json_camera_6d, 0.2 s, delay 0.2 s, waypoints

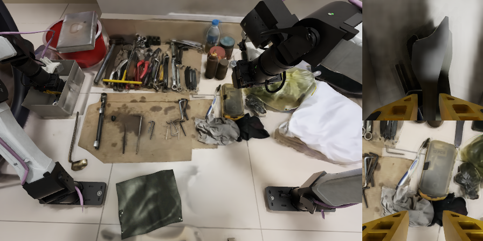R 184 -116 491, -5 5 100, 99 -16 6, 31. L -524 -124 725, 2 39 92, 100 -1 -1, 20. Camera 617, -1 -46 -89
{"right": {"position": [0.184, -0.116, 0.491], "rotation": [-0.161, -0.986, 0.037, 0.985, -0.159, 0.061], "gripper": 0.031}, "left": {"position": [-0.524, -0.124, 0.725], "rotation": [-0.007, -0.920, 0.393, 1.000, -0.013, -0.013], "gripper": 0.020}}

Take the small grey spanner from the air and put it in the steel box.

{"right": {"position": [0.184, -0.116, 0.491], "rotation": [-0.160, -0.986, 0.039, 0.985, -0.158, 0.069], "gripper": 0.031}, "left": {"position": [-0.525, -0.125, 0.724], "rotation": [-0.003, -0.922, 0.388, 1.000, -0.007, -0.009], "gripper": 0.030}}
